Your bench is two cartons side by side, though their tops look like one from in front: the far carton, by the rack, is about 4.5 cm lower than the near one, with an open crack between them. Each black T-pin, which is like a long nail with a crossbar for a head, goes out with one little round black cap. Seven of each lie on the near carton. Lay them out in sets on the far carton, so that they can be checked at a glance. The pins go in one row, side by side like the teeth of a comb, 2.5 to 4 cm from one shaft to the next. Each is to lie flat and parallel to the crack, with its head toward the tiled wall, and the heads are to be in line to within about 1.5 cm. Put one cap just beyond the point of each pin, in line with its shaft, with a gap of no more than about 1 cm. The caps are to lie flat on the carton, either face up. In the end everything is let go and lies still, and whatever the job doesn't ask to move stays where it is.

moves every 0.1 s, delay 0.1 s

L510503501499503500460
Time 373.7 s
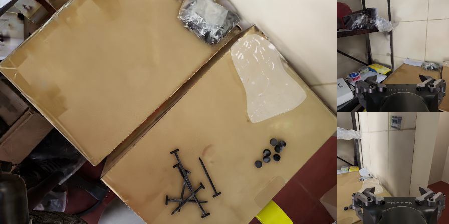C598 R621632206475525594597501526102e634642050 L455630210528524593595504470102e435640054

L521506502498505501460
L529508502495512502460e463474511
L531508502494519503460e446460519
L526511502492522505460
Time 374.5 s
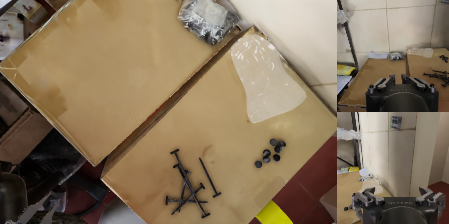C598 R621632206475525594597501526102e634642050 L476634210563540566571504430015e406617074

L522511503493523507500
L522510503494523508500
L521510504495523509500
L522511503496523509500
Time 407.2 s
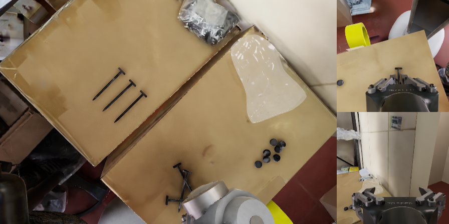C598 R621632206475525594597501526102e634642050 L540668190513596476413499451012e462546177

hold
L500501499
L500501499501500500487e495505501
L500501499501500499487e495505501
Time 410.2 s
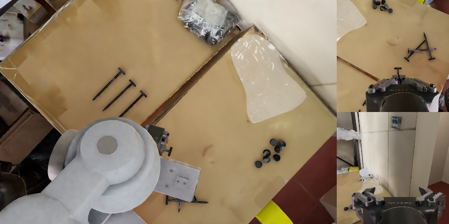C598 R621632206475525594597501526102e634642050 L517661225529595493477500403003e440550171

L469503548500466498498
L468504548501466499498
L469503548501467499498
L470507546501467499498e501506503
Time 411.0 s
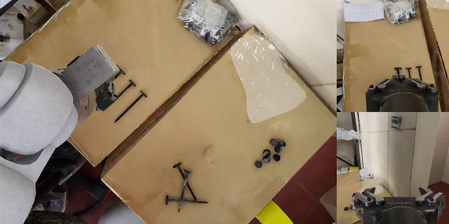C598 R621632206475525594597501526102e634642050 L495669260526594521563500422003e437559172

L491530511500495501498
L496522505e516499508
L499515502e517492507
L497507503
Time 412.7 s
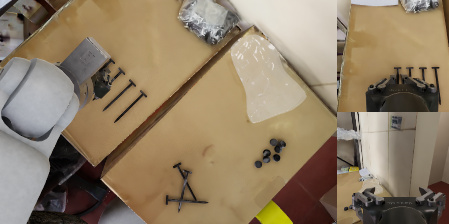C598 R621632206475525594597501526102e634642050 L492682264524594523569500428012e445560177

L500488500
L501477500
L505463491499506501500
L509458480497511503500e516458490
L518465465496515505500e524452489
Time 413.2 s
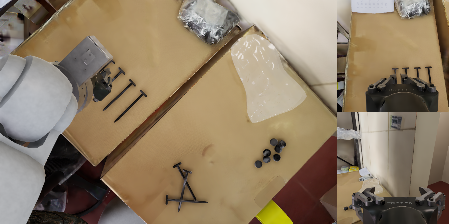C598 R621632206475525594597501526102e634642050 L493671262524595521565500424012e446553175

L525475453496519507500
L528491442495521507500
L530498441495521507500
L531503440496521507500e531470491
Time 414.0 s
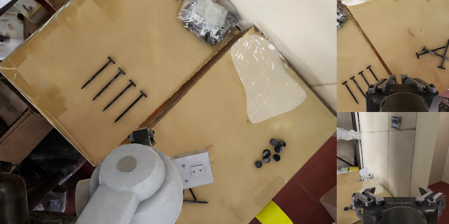C598 R621632206475525594597501526102e634642050 L514662222511599503516501401012e466527166

L528501445499520508500
L523501452499515506500
L520501460499511504500e512494496
L514501471499506502500e505498498
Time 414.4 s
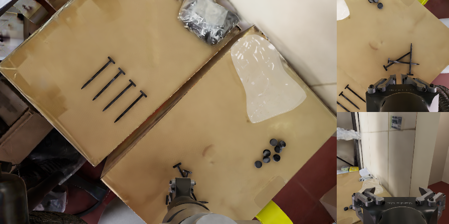C598 R621632206475525594597501526102e634642050 L525662202502600500492501400012e475521163

L511501478500503501500
L505501488
L502500494
hold
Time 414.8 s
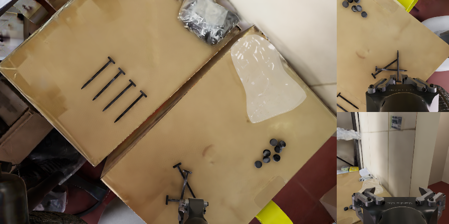C598 R621632206475525594597501526102e634642050 L528663195500600500488500401012e477521162

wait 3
L507505499
L513509498
L511512498
L505512500
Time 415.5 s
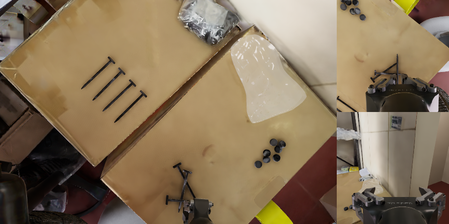C598 R621632206475525594597501526102e634642050 L531665194500600500488500401012e479522163

L502511500
L501509500
L500506501
L499505501
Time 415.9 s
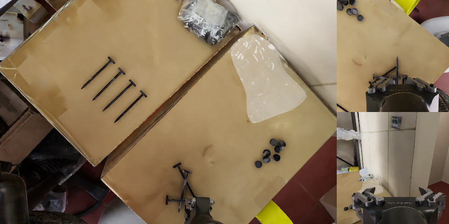C598 R621632206475525594597501526102e634642050 L532668194500600500488500401012e480524166

L499504501
L500504501
L500503501
L500503501
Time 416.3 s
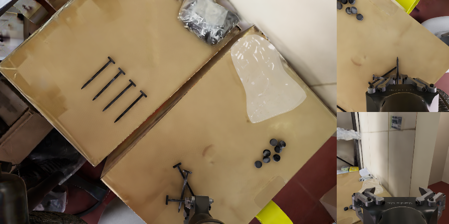C598 R621632206475525594597501526102e634642050 L532669194500600500488500401012e480525166

L499502501
L499502501
L500501501500501500487
L500501501500501500487
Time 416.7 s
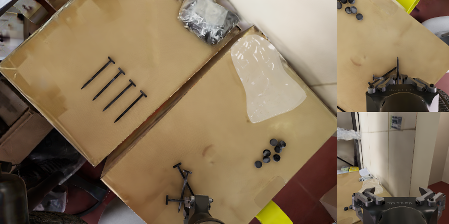C598 R621632206475525594597501526102e634642050 L532670194500600500488500401010e481525166

L500501500499500500493
hold
hold
hold
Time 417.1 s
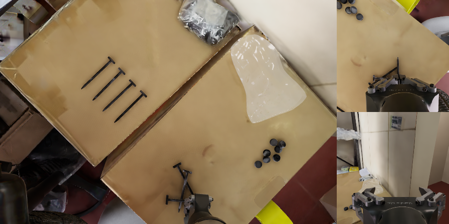C598 R621632206475525594597501526102e634642050 L532670195500600500488500401003e481525167

L499497500
L499493500
L500484500
L501478500
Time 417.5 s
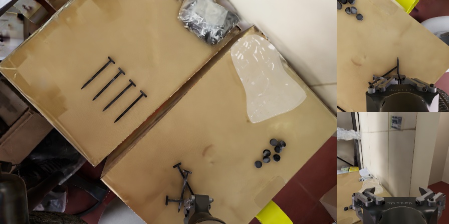C598 R621632206475525594597501526102e634642050 L532668194500600499488499401003e480524166

L501476501
L501478500
L501487500
L501495500
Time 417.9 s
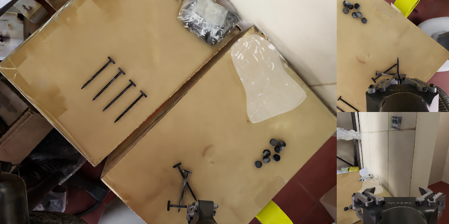C598 R621632206475525594597501526102e634642050 L532661195500600500488500401003e479520162

hold
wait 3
L493500509501503500498
L486501519501505500498
L480502529502514500498
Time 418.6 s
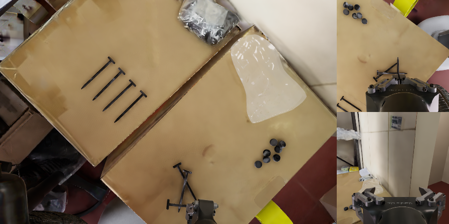C598 R621632206475525594597501526102e634642050 L530660196500600500484500401003e478520161

L477502534502523500498
L474502535503529500498e471515510
L473503538503532499498e463519512
L476504536503533498498
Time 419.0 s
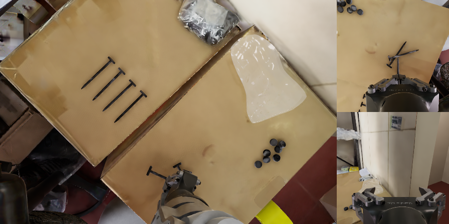C598 R621632206475525594597501526102e634642050 L520661210500600504449504414003e471523163

L475503538504534500498
L473503538505534500498e474515505
L473503538505533500498e470518506
L474503537505533500498
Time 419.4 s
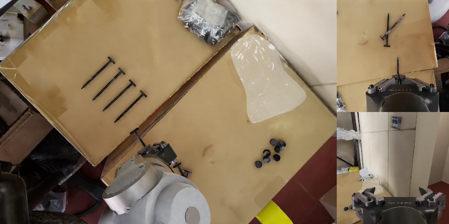C598 R621632206475525594597501526102e634642050 L509662225504600509413508451003e461528166

L476503538506534501498
L473503538506533502498
L473504537505533502498
L472504537503533503498e481525508
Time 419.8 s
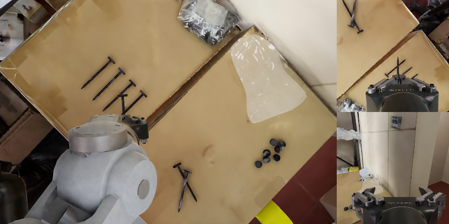C598 R621632206475525594597501526102e634642050 L499663240507599515400507502003e453534168

L473504538502533503498
L475506539500533503498
L471509538499535505498e537513521
L469520535495532505498e536532529
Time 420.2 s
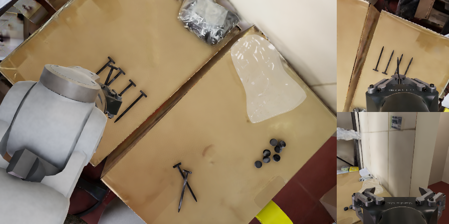C598 R621632206475525594597501526102e634642050 L491665254511599513412503547003e455541172

L470527534491529504498e537551534
L478530525489518503498e536560532
L485528519489507502498e532565526
L493519514496501501498
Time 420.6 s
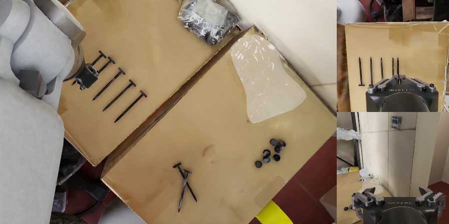C598 R621632206475525594597501526102e634642050 L482676262510599496431510572003e467556183

L496512511
L500506505
L501508500
L501504500
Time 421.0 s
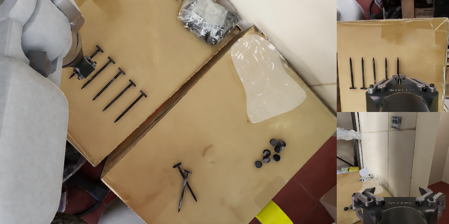C598 R621632206475525594597501526102e634642050 L481681265509599494431510572003e471566186

hold
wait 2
L501500501500500500514
L501500501500500500511
L500501500500500500508
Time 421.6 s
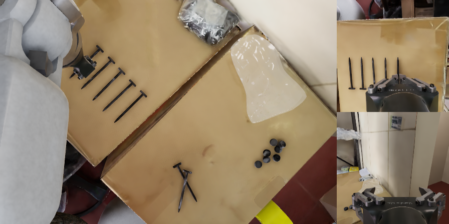C598 R621632206475525594597501526102e634642050 L481682265509599495431510572008e471567186

L501501499
hold
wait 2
L500488500502500500500
L501476499504500500500
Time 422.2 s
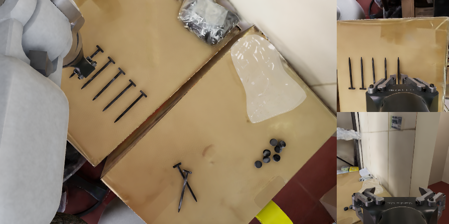C598 R621632206475525594597501526102e634642050 L481681265509600495431510572013e470565185

L508462490505496499500
L515457479504492499500
L528468461502490499500e494439472
L535481451503488498500e500443470
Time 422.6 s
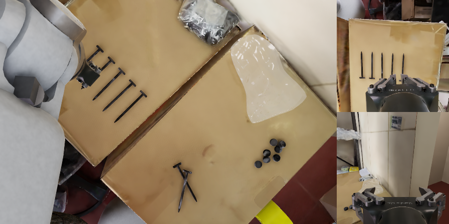C598 R621632206475525594597501526102e634642050 L485666262510599504425505566013e466547179

L535495441502488499500
L535501439501488500500
L539503440501488500500
L539502442502488500500
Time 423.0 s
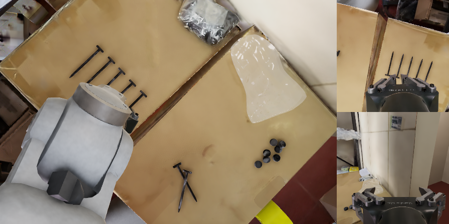C598 R621632206475525594597501526102e634642050 L500662243510599511413503550013e467529168

L537501443501488500500
L536502443501488501500e502485486
L535501446501489501500e496492491
L538501445500489500500
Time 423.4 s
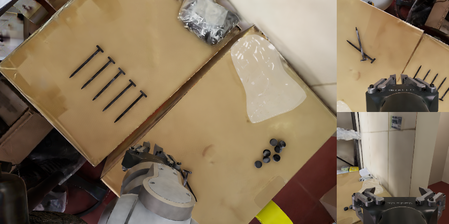C598 R621632206475525594597501526102e634642050 L515662222507598517405501532013e473520161

L532500454500491502500
L527500460499494503500e501503503
L518499474499497501500e484510510
L516500479
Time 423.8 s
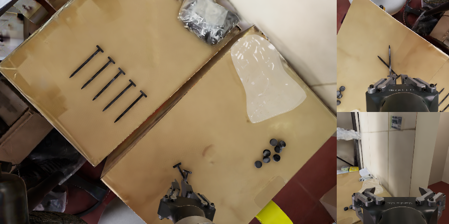C598 R621632206475525594597501526102e634642050 L527662205503598517402499520013e476518159

L507500490
L502500496e495504503
Le494504503
hold
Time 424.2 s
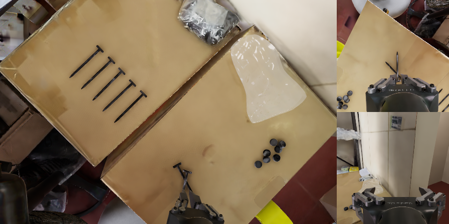C598 R621632206475525594597501526102e634642050 L530662201503599516402500520013e474520161

hold
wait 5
L499506495
L498511490
L498514490e485519515
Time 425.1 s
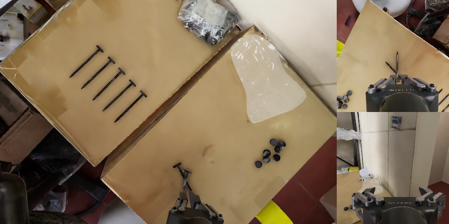C598 R621632206475525594597501526102e634642050 L530663201504598517402500520013e472521162

L499514495e481524519
L501512497
L502508499
L501505501e489516510
